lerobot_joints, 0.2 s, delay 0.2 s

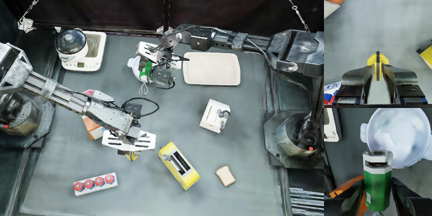R joints -25 23 -4 21 46 -125, 181 53 116, -6 49 -87, -3 -87 -49, 38. L joints -12 17 12 -1 60 -102, -99 74 62, -2 -1 -100, -1 -100 1, 10. Camera -305 -25 877, 41 1 -91, 7 -100 2
{"right_j1.pos": -25.0, "right_j2.pos": 23.1, "right_j3.pos": -3.9, "right_j4.pos": 21.1, "right_j5.pos": 46.1, "right_j6.pos": -124.7, "right_grip.pos": 63, "left_j1.pos": -12.5, "left_j2.pos": 17.1, "left_j3.pos": 12.1, "left_j4.pos": -1.4, "left_j5.pos": 59.7, "left_j6.pos": -101.9, "left_grip.pos": 16}

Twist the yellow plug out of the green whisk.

{"right_j1.pos": -25.0, "right_j2.pos": 23.1, "right_j3.pos": -3.9, "right_j4.pos": 21.1, "right_j5.pos": 46.2, "right_j6.pos": -124.7, "right_grip.pos": 0, "left_j1.pos": -12.4, "left_j2.pos": 18.7, "left_j3.pos": 13.1, "left_j4.pos": -1.8, "left_j5.pos": 58.0, "left_j6.pos": -102.5, "left_grip.pos": 0}
